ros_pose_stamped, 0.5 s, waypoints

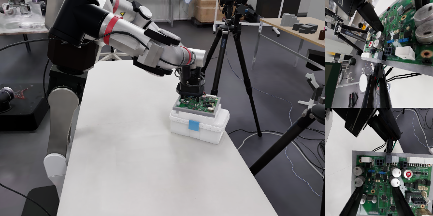R 419 -38 168, 14 28 -95, 90 -44 0, 60. L 497 60 156, 38 -76 -52, -68 15 -71, 7. Camera 124 -1061 749, 14 85 -51, 99 -16 0
right_pose: {position: {x: 0.4190, y: -0.0377, z: 0.1682}, orientation: {x: -0.837, y: -0.524, z: -0.136, w: 0.085}}
right_gripper: {position: 0.0605}
left_pose: {position: {x: 0.4974, y: 0.0598, z: 0.1558}, orientation: {x: 0.433, y: -0.758, z: 0.487, w: 0.028}}
left_gripper: {position: 0.0068}

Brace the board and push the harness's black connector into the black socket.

right_pose: {position: {x: 0.4161, y: -0.0385, z: 0.1652}, orientation: {x: -0.838, y: -0.523, z: -0.131, w: 0.085}}
right_gripper: {position: 0.0604}
left_pose: {position: {x: 0.4954, y: 0.0565, z: 0.1552}, orientation: {x: 0.432, y: -0.759, z: 0.487, w: 0.028}}
left_gripper: {position: 0.0000}
